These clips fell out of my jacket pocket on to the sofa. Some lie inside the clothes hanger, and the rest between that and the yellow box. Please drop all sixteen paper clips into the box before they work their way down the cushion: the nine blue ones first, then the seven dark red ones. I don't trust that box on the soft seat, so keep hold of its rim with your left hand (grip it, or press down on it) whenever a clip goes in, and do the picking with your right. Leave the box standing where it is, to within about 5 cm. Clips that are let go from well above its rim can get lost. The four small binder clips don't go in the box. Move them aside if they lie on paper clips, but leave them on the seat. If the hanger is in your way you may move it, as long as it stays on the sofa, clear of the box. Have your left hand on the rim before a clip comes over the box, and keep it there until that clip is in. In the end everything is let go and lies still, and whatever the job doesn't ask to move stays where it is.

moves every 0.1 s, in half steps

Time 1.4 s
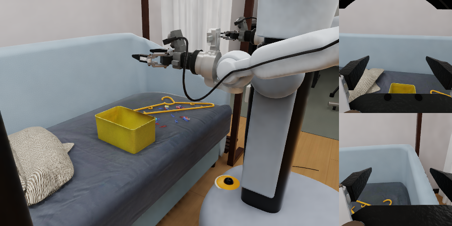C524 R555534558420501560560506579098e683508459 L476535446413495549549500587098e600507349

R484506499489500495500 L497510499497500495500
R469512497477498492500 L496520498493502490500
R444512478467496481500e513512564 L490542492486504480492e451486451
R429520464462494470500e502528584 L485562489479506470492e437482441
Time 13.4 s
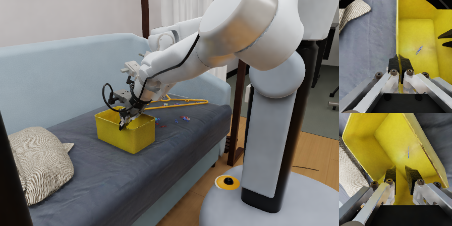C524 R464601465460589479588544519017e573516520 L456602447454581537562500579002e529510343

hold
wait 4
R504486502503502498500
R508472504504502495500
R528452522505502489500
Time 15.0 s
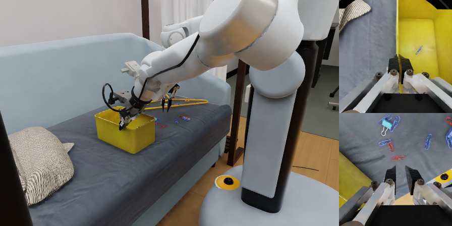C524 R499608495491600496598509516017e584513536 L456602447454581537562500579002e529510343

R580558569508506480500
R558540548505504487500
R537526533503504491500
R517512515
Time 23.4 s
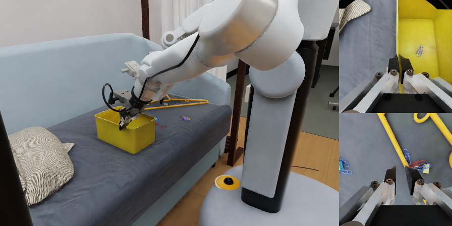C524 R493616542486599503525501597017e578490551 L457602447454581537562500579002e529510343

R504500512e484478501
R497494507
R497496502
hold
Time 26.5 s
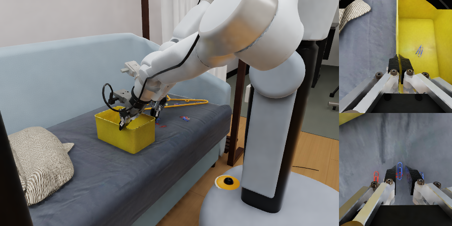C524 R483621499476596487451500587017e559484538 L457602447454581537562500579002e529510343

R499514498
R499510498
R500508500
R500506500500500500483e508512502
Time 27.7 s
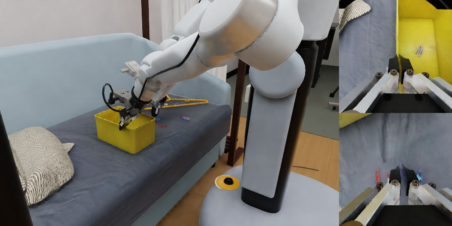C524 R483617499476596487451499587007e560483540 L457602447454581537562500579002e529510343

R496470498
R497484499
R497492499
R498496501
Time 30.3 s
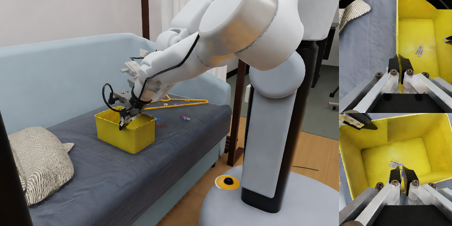C524 R465601467454586479440487579006e555483533 L457602447454581537562500579002e529510343

R498526494498502501525
R502512496498500501525
R498500497498500501520
R499502498500500500506
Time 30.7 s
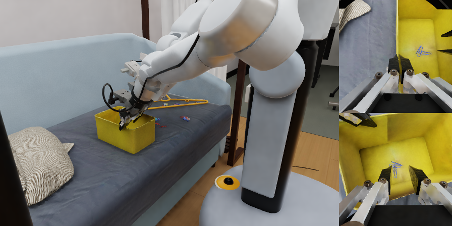C524 R465603466453586479440487579030e556486532 L457602447454581537562500579002e529510343

hold
hold
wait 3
R503488501499496498500
R507474503501494497500
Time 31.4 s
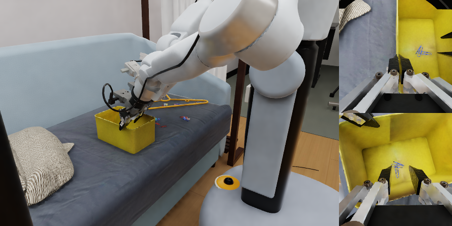C524 R465603466455586477439489579030e556486532 L457602447454581537562500579002e529510343

R512446524505484494500
R521426534506474491500
R522452580509474492500e517436552
R530492613509476492500e527460549
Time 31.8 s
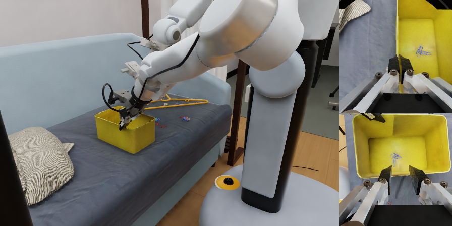C524 R470593472464589474426490567030e556474539 L457602447454581537562500579002e529510343

R540536624508474487500
R536554619510468486500
R537566616511470488500
R536570611511472488500e509538496
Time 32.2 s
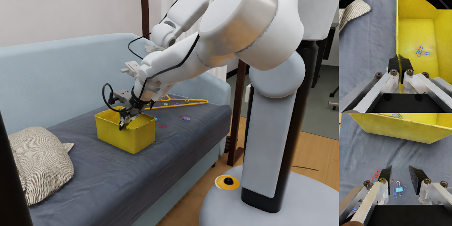C524 R479604496481594472411495546030e558472542 L457602447454581537562500579003e529510343

R534568598509474489500e513552494
R529560580505482489500
R518540558503488493500
R512528538504492495500
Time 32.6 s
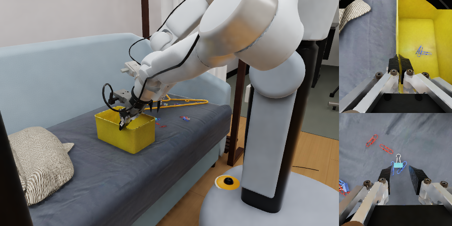C524 R485614510490596473406500534030e559480540 L457602447454581537562500579003e529510343

R505514518
R501504504e509512503
Re510510508
hold
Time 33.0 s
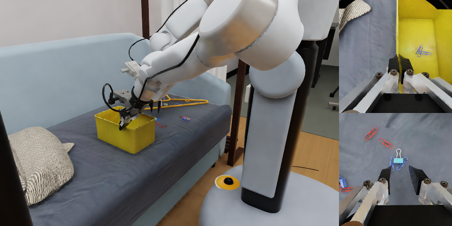C524 R485615512492596474405500532030e559482539 L457602447454581537562500579003e529510343

hold
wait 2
R502512492
R500524483
R499528484
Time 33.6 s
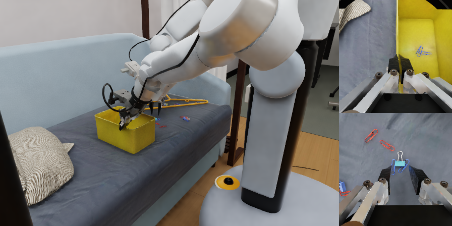C524 R485618510492596474405501533030e559484538 L457602447454581537562500579003e529510343

R497524492e509530492
R498518501e512526496
R498512494
R499508498
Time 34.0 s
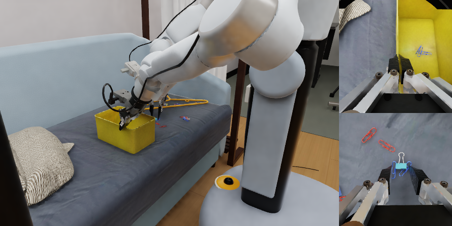C524 R486621509492596474405501533030e560489536 L457602447454581537562500579003e529510343

R497506499
R496504498499500503469
R498502497499500503469e511512505
R499500498498500501480
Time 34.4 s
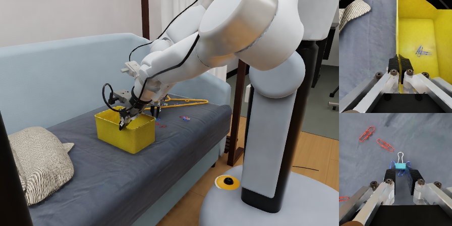C524 R485622509491596474405500532018e561490536 L457602447454581537562500579003e529510343

R501500497497502499483
R497482499500502500483
R494466502500500500483
R482458505
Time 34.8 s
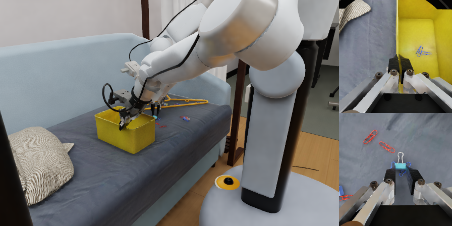C524 R485618509491596474405500533018e561488538 L457602447454581537562500579003e529510343

R477460509e504492509
R482476505e506502505
R489490498
hold
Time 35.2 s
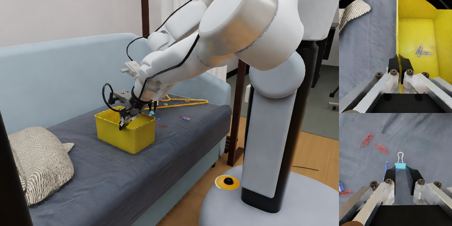C524 R482614510491596474405500533018e562487539 L457602447454581537562500579003e529510343

hold
hold
hold
R498502511
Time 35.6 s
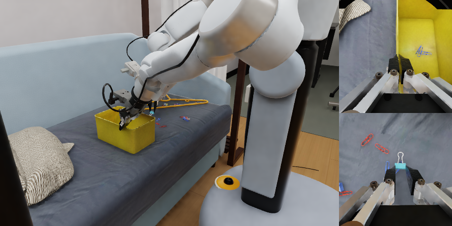C524 R482614510491596474405500533018e562488538 L457602447454581537562500579003e529510343

R498502521
R491510540
R489516554
R491512540
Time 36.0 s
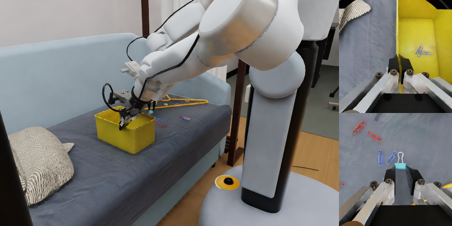C524 R481616518491596473405500533018e561490536 L457602447454581537562500579003e529510343

R496522519
R499534503e498536470
R504534502e501536470
R501522494
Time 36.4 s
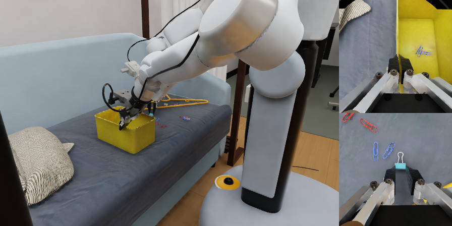C524 R481621520491596474405500533018e560495531 L457602447454581537562500579003e529510343

R498510497500502500514
R499504498500500500511
R499502498500500500508
hold
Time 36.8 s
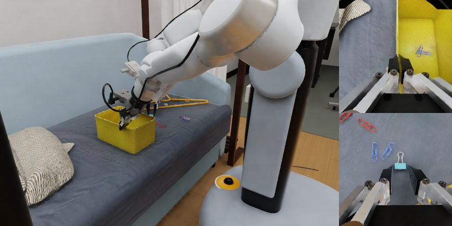C524 R481622520491596474406500533027e560496530 L457602447454581537562500579003e529510343

R499486498
R501474497
R496464501
R494462502
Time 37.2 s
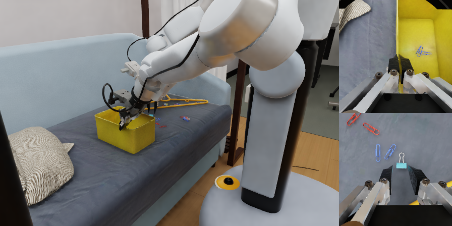C524 R481618519492596474406501533027e561493534 L457602447454581537562500579003e529510343

R496476501e512492521
R496488501e510502510
R499498496
hold
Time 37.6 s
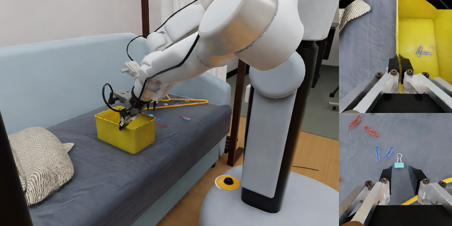C524 R480616519491596474406500533027e563492536 L457602447454581537562500579003e529510343

hold
hold
hold
R501498497500506500490
R502498496500510500490
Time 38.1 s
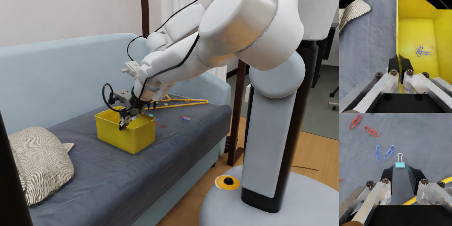C524 R481616519491596475407500536022e564492537 L457602447454581537562500579003e529510343

R506494488502524499493
R509494484503536498500
R513492474503542498500
R516496470503548498500
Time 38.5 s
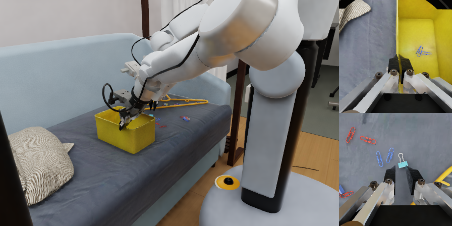C524 R483615518486597482420500561018e569493542 L457602447454581537562500579003e529510343

R519500467501544497500
R516502470501538497500
R510502479500526500500
R506502481498516501500
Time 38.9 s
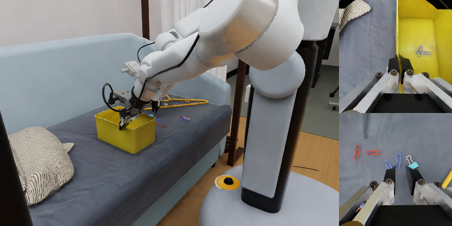C524 R485615513483598486438500579018e574497544 L457602447454581537562500579003e529510343

R505502497502506499500e485476506
R500500507
R495498503
hold
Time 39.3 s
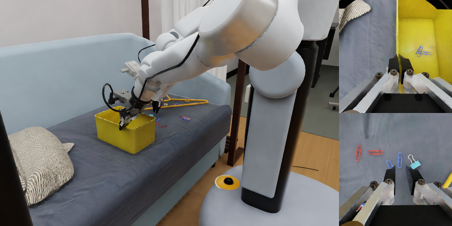C524 R486616513484598487439500579018e573494545 L457602447454581537562500579003e529510343

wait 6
R494516495
R489532491
R496536491
R504528495
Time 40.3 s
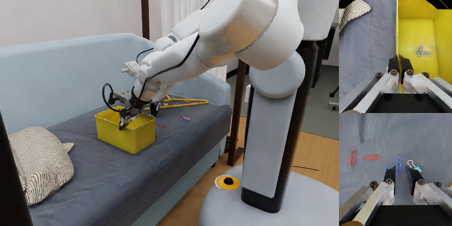C524 R483620512483598488439499579018e570496541 L457602447454581537562500579003e529510343

R504520499
R503516498e487492492
R505512497e485488496
R501508504
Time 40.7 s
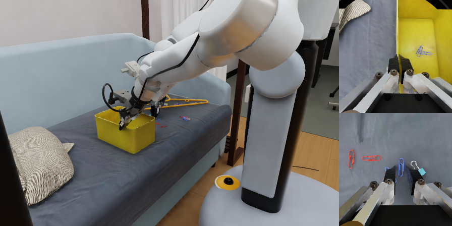C524 R484623511483598487439500579018e568496539 L457602447454581537562500579003e529510343

R501504504500500500482
R504504502500502500482
R506504501500502500490
R506502498499500498494e492490498
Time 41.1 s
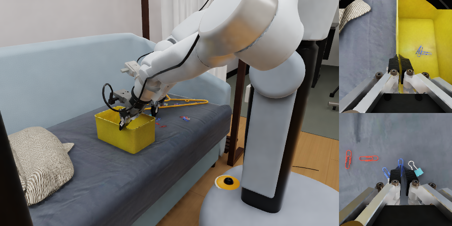C524 R483623512483598487440500580006e568495539 L457602447454581537562500579003e529510343

R506496498499500498494e491482504
R502488503502498499494
R500470500
R498454501
